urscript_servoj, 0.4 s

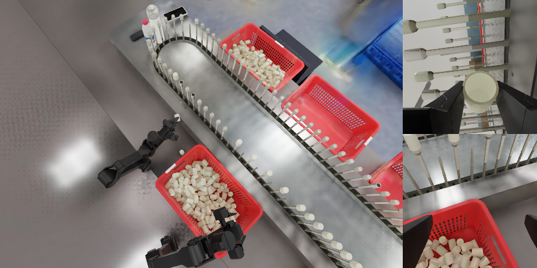R joints 0 83 114 -69 0 0, 355 -235 410, 78 0 -63, 0 -100 -1, 86. L joints 25 49 12 37 -4 97, 282 381 221, 87 49 0, -6 11 -99, 23. Camera 241 -93 1342, 12 29 -95, 93 -36 1
servoj([-0.0002, 1.4534, 1.9871, -1.2125, 0.0022, 0.0081]) # right
rq_move(0) # right
servoj([0.4431, 0.8507, 0.2015, 0.6479, -0.0639, 1.6943]) # left
rq_move(186) # left

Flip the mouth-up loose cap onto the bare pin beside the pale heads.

servoj([0.3415, 1.1701, 0.3566, 1.1098, -0.0236, 2.3898]) # left
rq_move(255) # left
